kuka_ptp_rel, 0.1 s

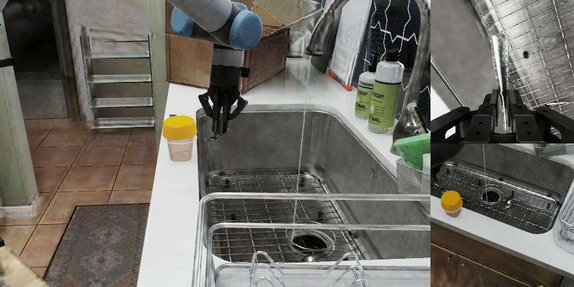R joints -191 -51 87 -113 -96 -31, 641 -10 258, -23 -6 -97, 35 -94 -2, 9. Camera -108 -659 648, 68 61 -40, 66 -75 0

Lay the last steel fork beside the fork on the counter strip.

PTP_REL {A1 1.27, A2 -0.41, A3 -0.60, A4 1.24, A5 -0.11, A6 -1.29}
GRIP(0.0)
